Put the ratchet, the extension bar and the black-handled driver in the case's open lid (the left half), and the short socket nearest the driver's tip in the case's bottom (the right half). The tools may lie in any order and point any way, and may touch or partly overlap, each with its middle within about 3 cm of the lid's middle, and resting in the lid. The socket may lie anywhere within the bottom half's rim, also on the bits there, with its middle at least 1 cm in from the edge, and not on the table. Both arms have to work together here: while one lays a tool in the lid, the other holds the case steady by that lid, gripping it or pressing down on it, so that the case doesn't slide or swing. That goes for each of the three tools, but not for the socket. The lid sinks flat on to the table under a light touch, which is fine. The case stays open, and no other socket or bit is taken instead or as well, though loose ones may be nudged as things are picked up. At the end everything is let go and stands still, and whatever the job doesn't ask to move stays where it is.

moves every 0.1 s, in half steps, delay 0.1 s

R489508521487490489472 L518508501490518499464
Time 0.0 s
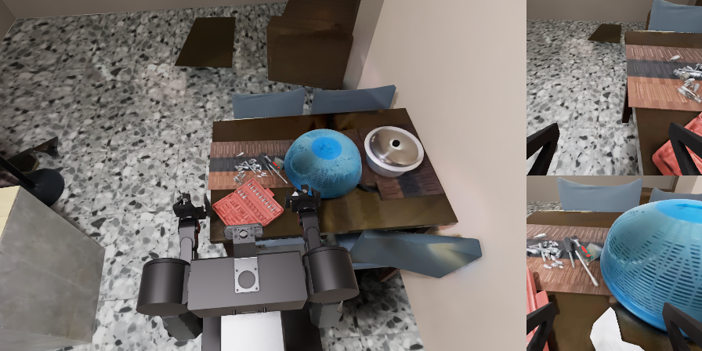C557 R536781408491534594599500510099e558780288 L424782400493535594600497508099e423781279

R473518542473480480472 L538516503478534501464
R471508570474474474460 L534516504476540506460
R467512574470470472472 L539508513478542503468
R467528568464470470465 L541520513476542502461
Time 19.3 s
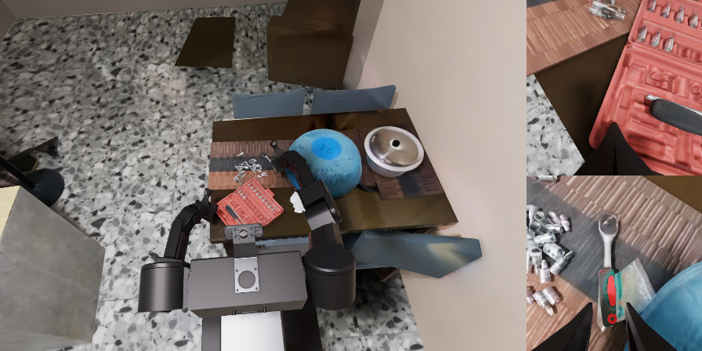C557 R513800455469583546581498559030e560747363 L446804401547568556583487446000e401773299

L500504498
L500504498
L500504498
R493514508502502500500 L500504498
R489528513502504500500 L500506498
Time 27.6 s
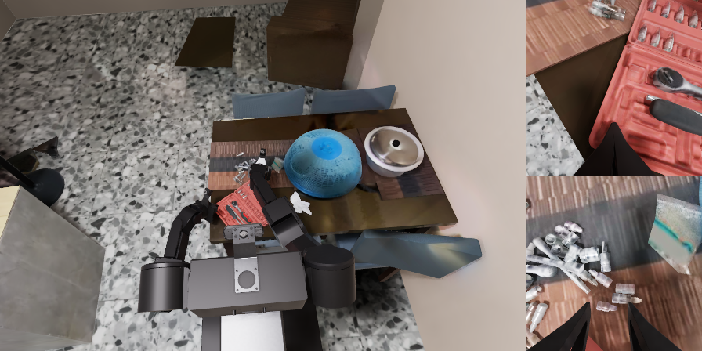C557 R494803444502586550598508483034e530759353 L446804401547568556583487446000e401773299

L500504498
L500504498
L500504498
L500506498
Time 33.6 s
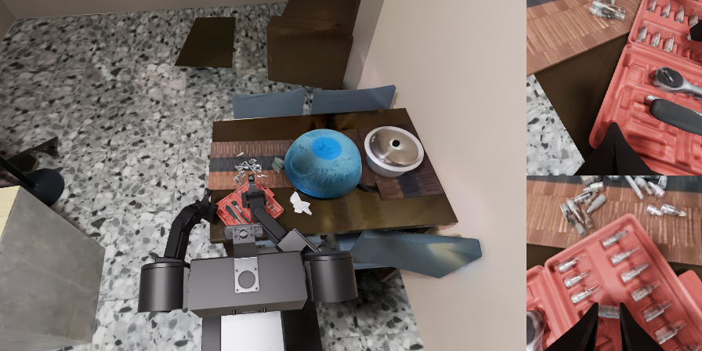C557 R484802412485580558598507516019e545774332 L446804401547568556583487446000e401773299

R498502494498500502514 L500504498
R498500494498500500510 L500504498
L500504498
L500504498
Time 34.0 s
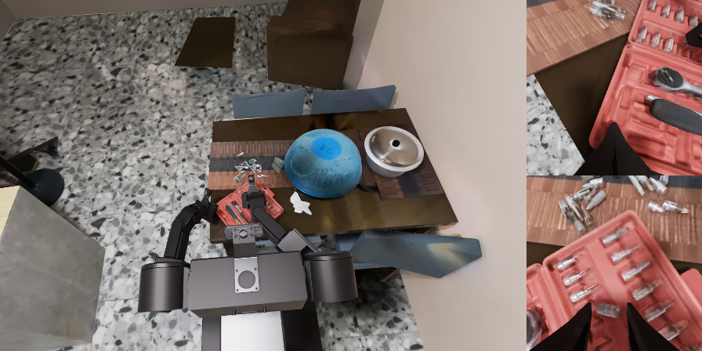C557 R483803411485581557598507516032e545774332 L446804401547568556583487446000e401773299

L500506498
L500504498
L500504498
L500504498
L500504498
L500504498
L500504498
L500504498
L500504498
L500504498
R500476500 L500490502
R500452500 L500476506
R528422502506500502500 L488448501
R558408502508498501500 L476418500
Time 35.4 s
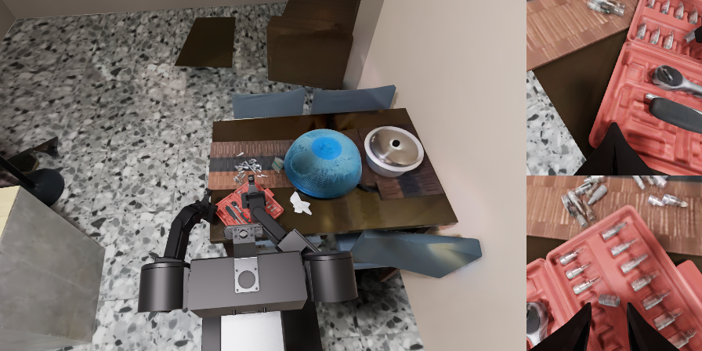C557 R484800408484583553598508516032e547773332 L446804399547571553583486446000e401773299

R588422504510500499500 L454414493510498497500
R588440502510500501500 L429426485512498501500
R564462498506502502500 L435454482508498503500
R543480493 L459464489508500503500
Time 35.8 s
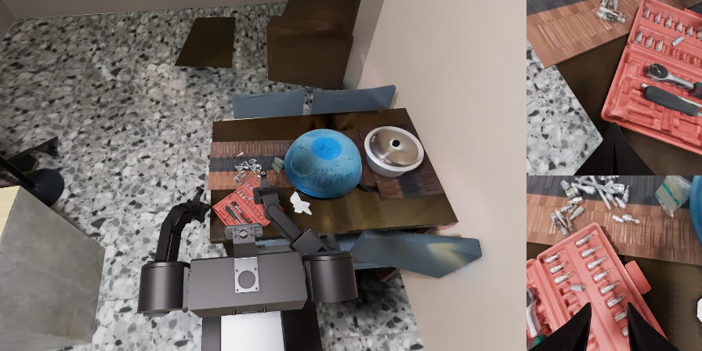C557 R499788408485581557598506517032e558772332 L438795395547570553583484447000e396771295

R516492495 L486466503508502501500
R504494500 L493470508506500500500
R504496502 L495472512506500498500
R504496502 L495472512508500499500
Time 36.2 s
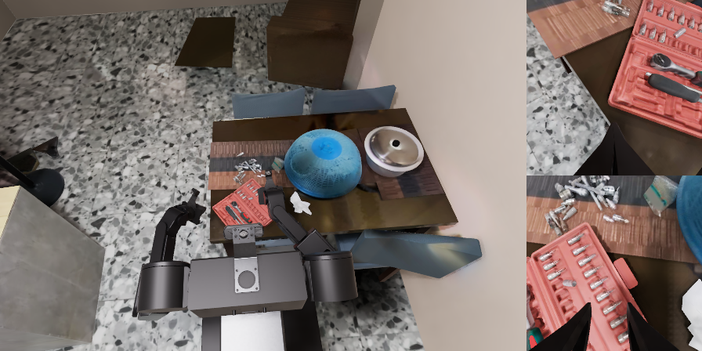C557 R501786407485581557598507517032e562772330 L435794393547571553583484447000e394770293

R504496502 L493474512508500501500
R504496502 L493474512508500501500
R504498502 L495478510
R502498502 L497486508
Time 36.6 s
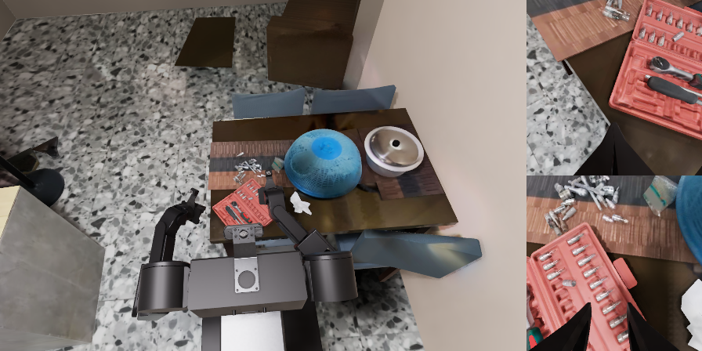C557 R502786407485581557598507517032e562771330 L434793393547570554583485447000e393770293

L500490506
L500492504
L500492504
L500494504
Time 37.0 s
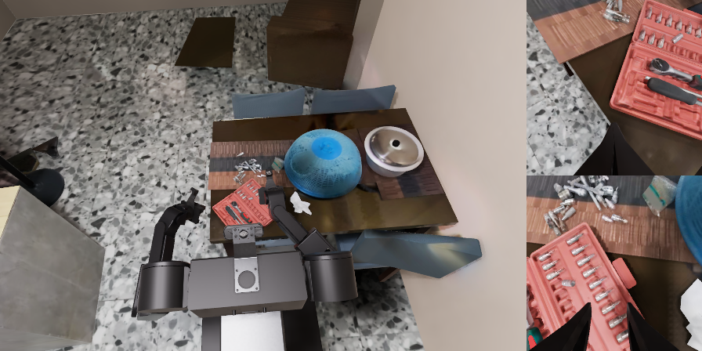C557 R502786407485581557598507516032e562771330 L434792394547569555583486446000e393770293

L500496504
hold
hold
hold
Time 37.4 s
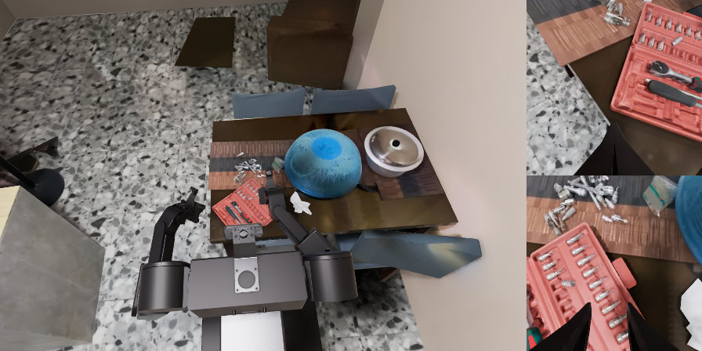C557 R502786407485581557598507516032e562771330 L434791394547569555583486446000e393770293

hold
hold
hold
hold
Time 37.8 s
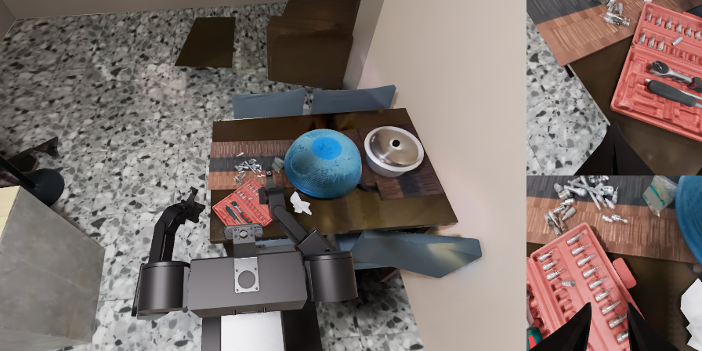C557 R502786407484581557598507516032e562771330 L434791394547569555583486446000e393770293

hold
hold
hold
hold
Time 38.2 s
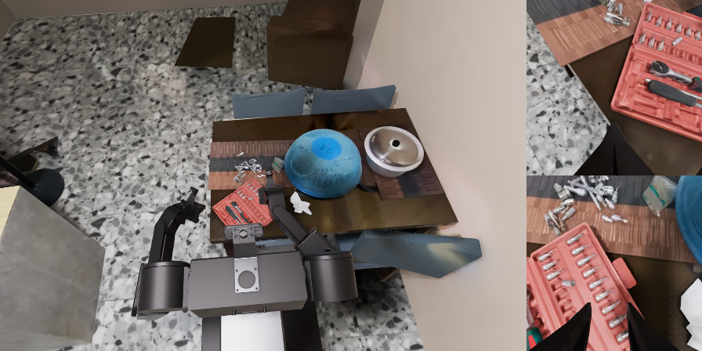C557 R502786407484581557598507516032e562771330 L434791394547569555583486446000e393770293

hold
hold
hold
hold
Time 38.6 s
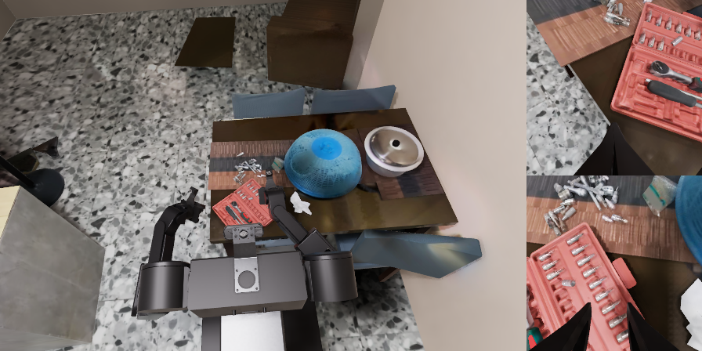C557 R502786407484581557598507516032e562771330 L434791394547569555583486446000e393770293

done
